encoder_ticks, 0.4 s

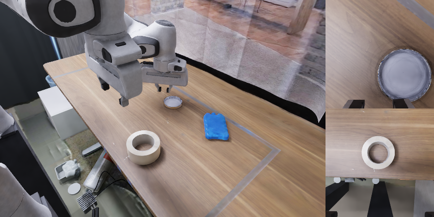R joints 1 -38 1 -160 0 119 45, 319 -243 292, -4 -1 -100, 1 -100 1, 78. L joints -19 46 -9 -88 9 133 -28, 629 -69 83, 0 1 -100, 65 -76 -1, 26. Camera 138 -653 586, 50 60 -62, 77 -64 0
2055,1613,2059,228,2053,3406,2563,78,1829,2574,1944,1047,2156,3561,1735,26

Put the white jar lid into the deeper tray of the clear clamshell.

2055,1613,2059,228,2053,3406,2563,78,1834,2657,1952,1090,2161,3604,1751,28
